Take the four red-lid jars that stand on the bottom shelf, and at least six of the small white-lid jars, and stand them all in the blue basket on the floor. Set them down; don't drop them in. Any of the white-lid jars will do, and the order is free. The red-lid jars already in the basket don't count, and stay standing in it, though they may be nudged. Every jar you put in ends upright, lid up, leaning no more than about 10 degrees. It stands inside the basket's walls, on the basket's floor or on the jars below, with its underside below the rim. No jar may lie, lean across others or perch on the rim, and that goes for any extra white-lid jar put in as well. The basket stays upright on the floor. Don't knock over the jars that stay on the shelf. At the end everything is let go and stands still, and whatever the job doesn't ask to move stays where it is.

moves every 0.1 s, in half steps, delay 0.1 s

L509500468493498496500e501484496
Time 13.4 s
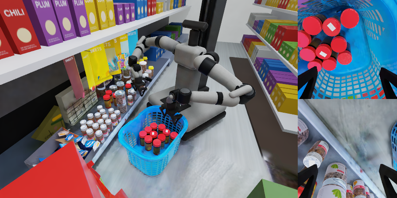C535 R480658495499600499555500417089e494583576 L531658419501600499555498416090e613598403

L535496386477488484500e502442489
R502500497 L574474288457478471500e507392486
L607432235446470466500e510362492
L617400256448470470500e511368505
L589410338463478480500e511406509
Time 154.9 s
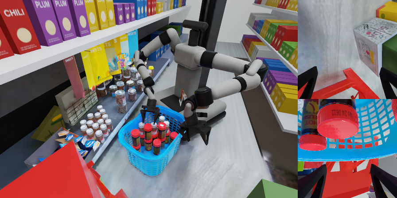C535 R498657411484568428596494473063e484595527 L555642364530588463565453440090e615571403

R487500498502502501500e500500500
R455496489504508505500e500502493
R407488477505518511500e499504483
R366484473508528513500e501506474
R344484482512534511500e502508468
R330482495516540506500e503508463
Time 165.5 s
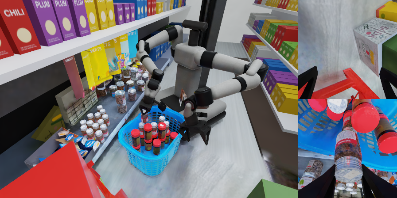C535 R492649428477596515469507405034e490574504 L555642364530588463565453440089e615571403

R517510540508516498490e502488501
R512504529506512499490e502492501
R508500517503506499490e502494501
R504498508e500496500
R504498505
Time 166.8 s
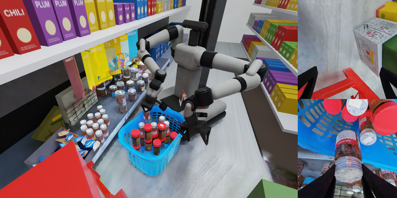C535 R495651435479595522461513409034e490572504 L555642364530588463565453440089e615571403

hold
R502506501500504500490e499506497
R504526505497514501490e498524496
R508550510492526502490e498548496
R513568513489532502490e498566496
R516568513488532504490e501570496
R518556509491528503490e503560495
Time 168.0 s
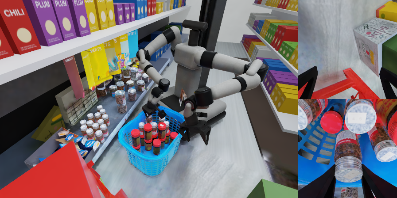C535 R499667441484597520434505425034e490588504 L555642364530588463565453440089e615571403

R496500495
R496500495
R495500497
R495500497
R498500496
R498500496
R496500495
R496500495
R498500496
R499500494
R493522493498494503490e503514499
R487564491494484508490e506540502
R489580495494482508490e507550504
R501550498498488503490e505534503
R499510490496496502490
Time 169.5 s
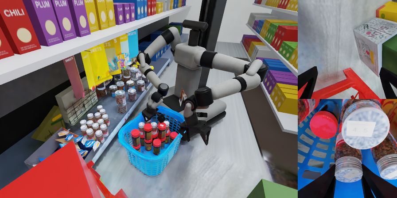C535 R497677441479596518439501421034e491593505 L555642364530588463565453440089e615571403

R501500481496496502490
R499500487
R499500490
R498500492
R498500492
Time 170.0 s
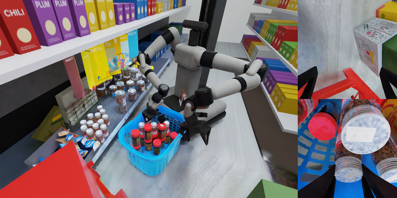C535 R497677440478596517440501420034e491593504 L555642364530588463565453440089e615571403

R498500492
R497500493
R497500493
R497500493
R497500493
R497500493
R499500494
R499500494
R499500497
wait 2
R499500497497500501518
R499500497497498501518
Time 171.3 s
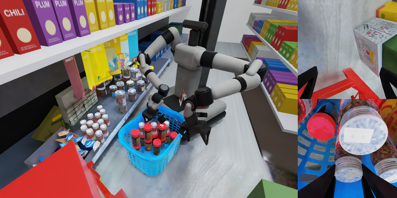C535 R496678440478596516440500420034e491593504 L555642364530588463565453440089e615571403

R500500500500500500517
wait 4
R502498501
R506498499501504498500
R508492496502506497500
R512484493502506497500
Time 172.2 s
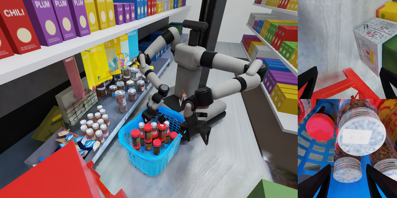C535 R497677439478596516440500420050e492593504 L555642364530588463565453440089e615571403

R511478491502510497500
R514474490503512495500
R522470486502512494500
R524466485502512494500
R530462484503514492500e514462468
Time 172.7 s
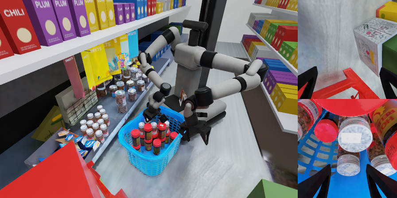C535 R500672437482597519435503424050e493591500 L555642364530588463565453440089e615571403

R533458483504516491500e516458465
R517468482501510496500
R507486490
R504502505
R501502506
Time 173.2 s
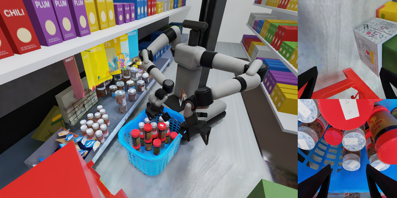C535 R505665433488597521430506429050e495585495 L555642364530588463565453440089e615571403

R501502506
R501502506
R503502507
R503502507
R501502506
R501502506
R503502507
R503502507
R503502507
R499498497500502500500e500500500
R488490478493504500500e501502498
R468476450486506503500e501504496
R446458418478508504500e502506494
R429444405472508506500e502506489
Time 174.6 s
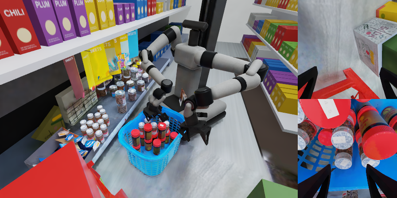C535 R500662427487598515427501432050e495586495 L555642364530588463565453440089e615571403

R416436406469512506500e501508491
R392430414470516509500e502510489
R373432430474518509500e502512489
R361438453479522510500e502512489
R354452482483526508500e501512491
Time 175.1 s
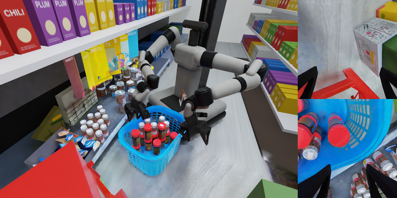C535 R473644406480598492419479445050e495587492 L555642364530588463565453440089e615571403

R351470511489528505500e500514493
R354492539498528503500e500516493
R369518564504528498500e500516493
R390544578510526492500e499518494
R410562592515524488500e501518496
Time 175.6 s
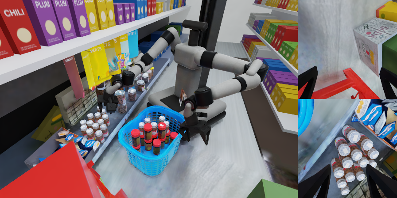C535 R436639414474596493409473468050e495590491 L555642364530588463565453440089e615571403

R440578594517518485500e499518497
R463586591517514482500e499516502
R481584586517512482500e500516500
R495578576517510482500e500514500
R505566561516504484500e501512498
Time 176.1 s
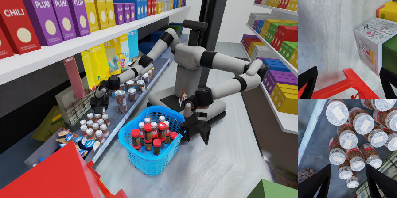C535 R422657438486599509403488481050e494594491 L555642364530588463565453440089e615571403

R511550545512502486500e500508500
R512532522506500492500e500506500
R503512509e500502500
hold
hold
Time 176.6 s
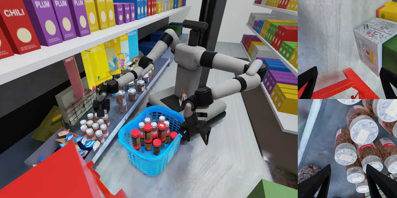C535 R424666445494599516402497483050e494596491 L555642364530588463565453440089e615571403

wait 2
R502520501499494497500e502510501
R503554507498486496500e503530507
R502570511498486496500e502538511
R504548512499492497500e503526507
R498512506
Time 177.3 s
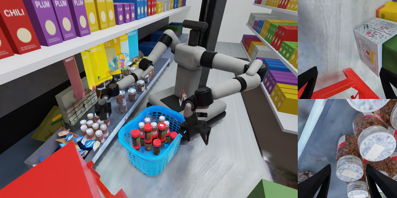C535 R425675446497599515403500475050e495599492 L555642364530588463565453440089e615571403

R493492496
R491492499
R494496501
R494498501
R496498499
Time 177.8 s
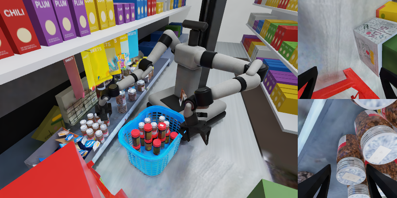C535 R425676446496599514404500474050e494600493 L555642364530588463565453440089e615571403

R494498501
R494498501
R494498501
hold
hold
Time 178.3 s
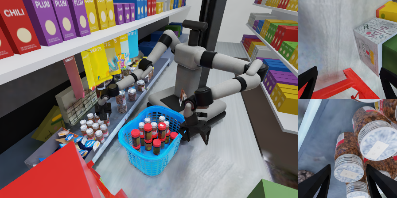C535 R424675447496599515403500475050e494600493 L555642364530588463565453440089e615571403

hold
hold
hold
hold
hold
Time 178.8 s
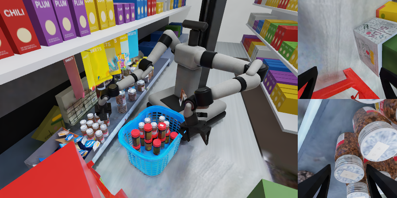C535 R424675447496599515403500475050e494600493 L555642364530588463565453440089e615571403

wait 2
R500500500500500500460
R500500500500500500460
R500500500501500498462
R500500500500500500467
R504500498500500500467
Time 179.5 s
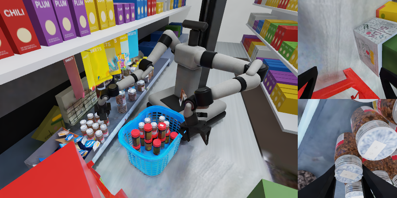C535 R423675447495599515403499474034e495601492 L555642364530588463565453440089e615571403

R506500499499502497467
R501500506
R499500504
hold
R504500498
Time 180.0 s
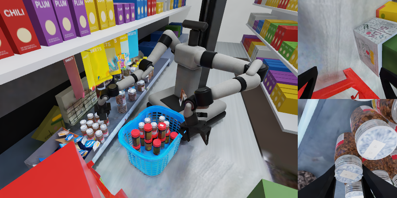C535 R423675447495599515403499475034e495601492 L555642364530588463565453440089e615571403

R506500499
R504500501
hold
R504502501
R504502501
hold
R502496501e498496503
R502488501500508500490e495492504
R502478504497518501490e492488509
R502468504496526502490e487482513
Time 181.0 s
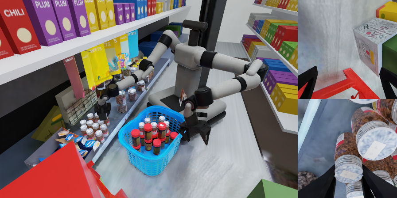C535 R424675446496599514402499478034e495600492 L555642364530588463565453440089e615571403

R502462511496532502490e484478516
R505464525497538501490e482474519
R515472532499538497490e484474521
R520476535501538496490e487476520
R522482539503536495490e488480518
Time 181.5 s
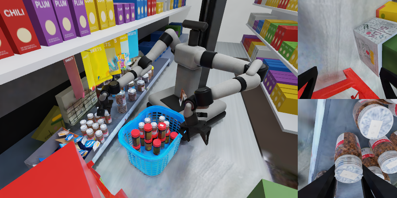C535 R429668449501599512400500506034e493596495 L555642364530588463565453440089e615571403

R521486538503532495490e490482515
R518490531503526495490e492486512
R509492523504518498490e496490507
R502494511503508499490e498494503
R501496506
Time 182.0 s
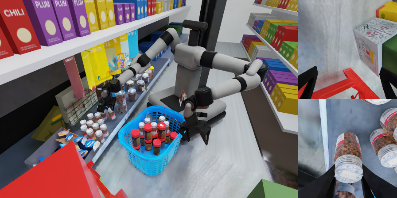C535 R434666455507599513404503527034e491593498 L555642364530588463565453440089e615571403

R499498504
R498498506
R497498505
R497498505
R497496505
R496496507
R497496505
R498496503
R498496503
R498496503
R498496503
R498498503
R498500503
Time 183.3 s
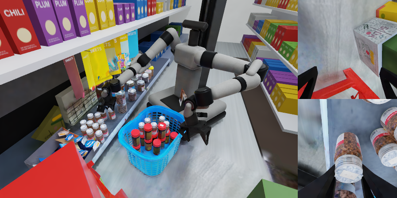C535 R434666455507599513404503527034e491593497 L555642364530588463565453440089e615571403

R499500504
R499500504
hold
hold
hold
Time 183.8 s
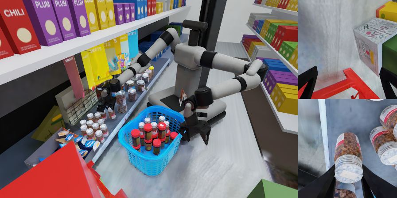C535 R434666456507599514404503528034e491593498 L555642364530588463565453440089e615571403

hold
R500494493497498501490e498500503
R502478472495492504490e499494502
R507454442491482511490e500484500
R517430413486472514490e500474500
R531416396485464519490e501466498
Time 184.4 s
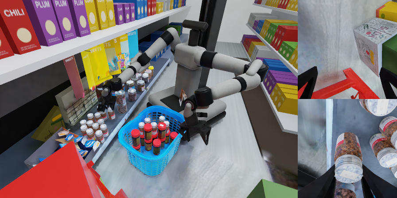C535 R435661449503599510402501520034e490591498 L555642364530588463565453440089e615571403

R555412392488458518490e501462498
R588420397490452515490e502460501
R613434414494448513490e501456506
R634454440501444510490e502454508
R649476472507444507490e503454509
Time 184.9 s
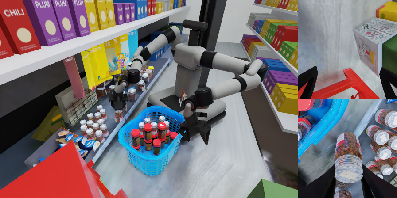C535 R458643424490599500403490478034e491582499 L555642364530588463565453440089e615571403

R653498508512446503490e502454511
R645514542519452501490e504456512
R630526572524458499490e504458512
R612530589526462501490e507462512
R590528596524468499490e505466511
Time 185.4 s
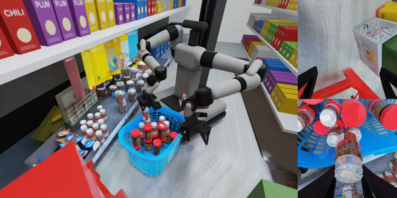C535 R496646432489599512423499437034e492571501 L555642364530588463565453440089e615571403

R566522589523476498490e505472511
R543514572517484499490e504480508
R523506542509492501490e502488504
R507502514e502494501
hold
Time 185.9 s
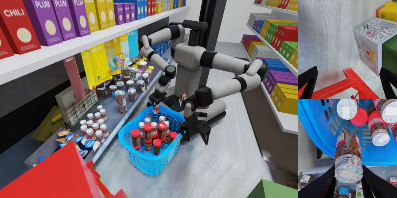C535 R510651450487596525434511426034e493566503 L555642364530588463565453440089e615571403

hold
hold
hold
hold
hold
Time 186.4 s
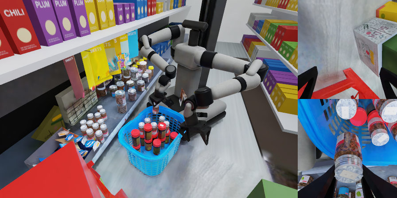C535 R510651450487596525434510426034e493567503 L555642364530588463565453440089e615571403

R497510498498500499490e497510501
R491540492491504499490e487542508
R486578488485506497490e477584516
R484606492481510497490e476612525
R489614502482512498490e484618531
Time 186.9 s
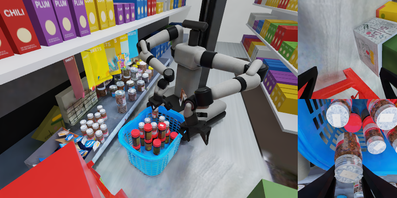C535 R509660448488598517433505426034e491575505 L555642364530588463565453440089e615571403

R499602509487512498490e494606527
R504568508492508497490e499572519
R503530502e502532508
R496506495
R494500494
